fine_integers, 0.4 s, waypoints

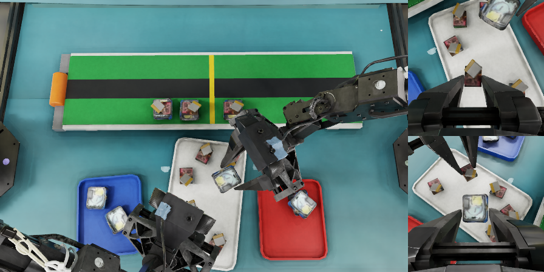R -29 -49 88, -35 64 -68, 87 49 1, 36. L -96 36 51, 56 -28 -78, -46 -89 -2, 25. Camera -133 0 685, 28 0 -96, 0 -100 0
-2894,-4863,8842,-12051,-20605,-5393,3649,-9622,3577,5104,27530,-6844,9698,2485

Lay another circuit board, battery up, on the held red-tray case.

-2897,-4879,8827,-12040,-20623,-5383,0,-7193,2157,11841,24918,-11089,8838,3
